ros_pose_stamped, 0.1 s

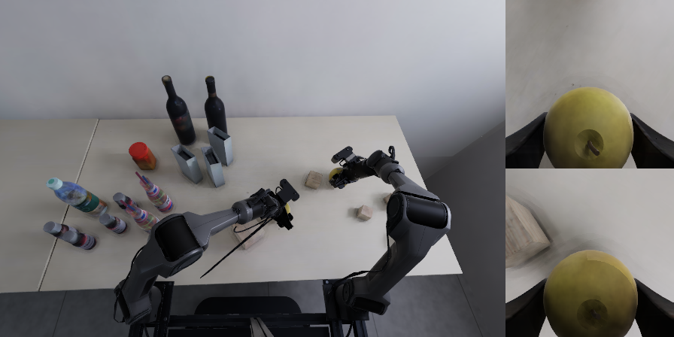R 410 -351 46, 26 20 -95, 57 -82 -1, 71. L 279 -109 47, 24 -33 -91, -82 -58 -1, 71. Camera -3 9 861, 48 -3 -88, -1 -100 2
right_pose: {position: {x: 0.4101, y: -0.3512, z: 0.0461}, orientation: {x: -0.941, y: -0.295, z: -0.155, w: 0.056}}
right_gripper: {position: 0.0713}
left_pose: {position: {x: 0.2786, y: -0.1095, z: 0.0469}, orientation: {x: 0.868, y: -0.450, z: 0.187, w: 0.093}}
left_gripper: {position: 0.0708}

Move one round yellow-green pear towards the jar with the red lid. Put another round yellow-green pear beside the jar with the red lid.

right_pose: {position: {x: 0.4063, y: -0.3262, z: 0.1031}, orientation: {x: -0.939, y: -0.297, z: -0.163, w: 0.050}}
right_gripper: {position: 0.0656}
left_pose: {position: {x: 0.2905, y: -0.0647, z: 0.1082}, orientation: {x: 0.883, y: -0.420, z: 0.190, w: 0.088}}
left_gripper: {position: 0.0653}
